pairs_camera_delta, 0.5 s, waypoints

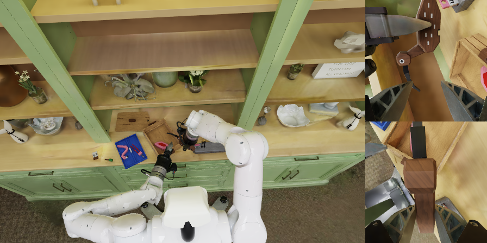R 33 135 1240, -15 44 89, 46 -76 46, 26. L -74 134 1210, 28 -71 65, -34 56 76, 44. Camera 1265, -2 -54 -84

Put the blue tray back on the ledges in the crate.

R: position x=+19 y=-11 z=-1 rotation rx=+1.5 ry=-9.9 rz=-22.0 grip=-26 | L: position x=-60 y=+4 z=+27 rotation rx=-19.0 ry=-12.2 rz=+10.9 grip=+1
